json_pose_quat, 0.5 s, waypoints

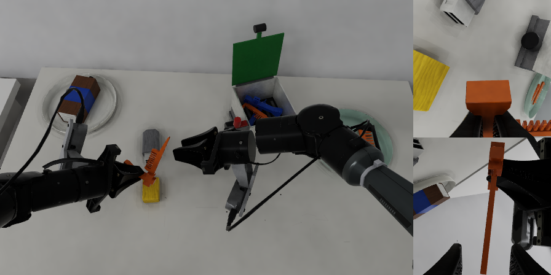R 369 91 162, 7 94 -34, -82 25 52, 35. L 338 191 103, 49 -63 -61, 51 -36 78, 12. Camera 89 31 688, 50 4 -86, 7 -100 0
{"right": {"position": [0.369, 0.091, 0.162], "rotation": [0.292, -0.360, 0.736, 0.493], "gripper": 0.035}, "left": {"position": [0.338, 0.191, 0.103], "rotation": [0.430, 0.819, 0.366, 0.106], "gripper": 0.012}}

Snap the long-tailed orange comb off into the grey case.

{"right": {"position": [0.365, 0.093, 0.156], "rotation": [0.259, -0.342, 0.727, 0.536], "gripper": 0.036}, "left": {"rotation": [0.430, 0.819, 0.365, 0.106], "gripper": 0.000}}
